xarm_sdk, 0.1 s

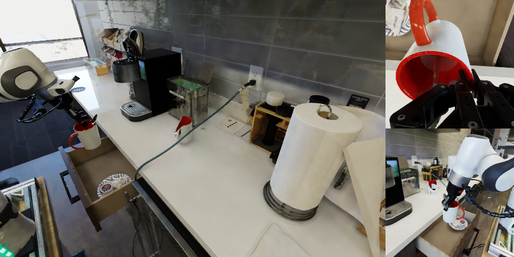R 316 293 303, 32 -3 -95, -7 100 -5, 11. Camera 244 -578 749, 53 65 -55, 77 -63 0
arm.set_servo_cartesian([315.7, 293.2, 302.8, -176.9, 18.7, -175.2])
arm.set_gripper_position(110)

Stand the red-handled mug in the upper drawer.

arm.set_servo_cartesian([316.8, 296.6, 262.1, -176.8, 18.1, -176.6])
arm.set_gripper_position(0)
